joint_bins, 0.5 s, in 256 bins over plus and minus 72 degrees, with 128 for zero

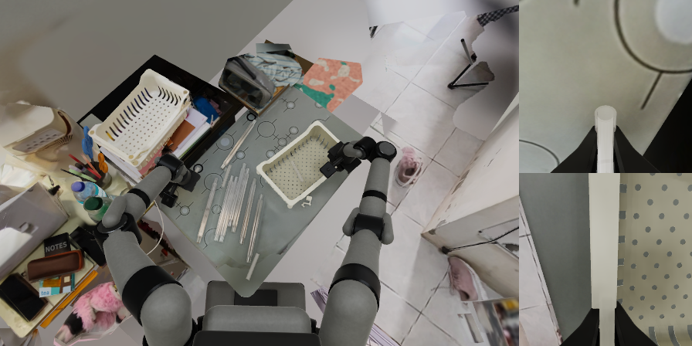R joints -38 13 11 -41 -73 -62 -81, 532 -268 56, -6 17 -98, 74 67 7, 9. L joints -50 35 -65 -64 -122 -48 6, 483 252 14, 19 -5 -98, 45 89 4, 10. Camera 47 6 1154, 39 -1 -92, 2 -100 2

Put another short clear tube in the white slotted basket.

128 128 128 128 128 128 128 14 128 128 128 128 128 128 128 19
